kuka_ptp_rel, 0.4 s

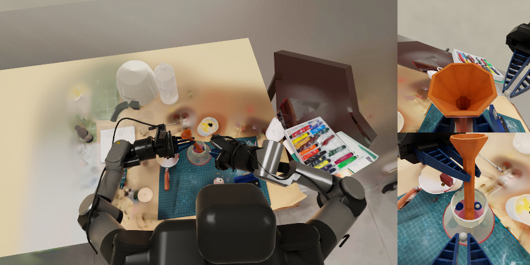R joints -43 -57 36 -133 123 -64 105, 365 -21 203, 38 59 -71, 85 -52 2, 8. L joints -34 41 -32 -63 -29 -69 0, 424 60 187, 18 -98 6, -93 -15 35, 16. Camera 19 37 1217, 39 -1 -92, -3 -100 -1

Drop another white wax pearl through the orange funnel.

R: PTP_REL {A1 -3.27, A2 11.80, A3 -1.83, A4 5.60, A5 8.54, A6 2.32, A7 2.47}
R: GRIP(1.2)
L: GRIP(0.0)
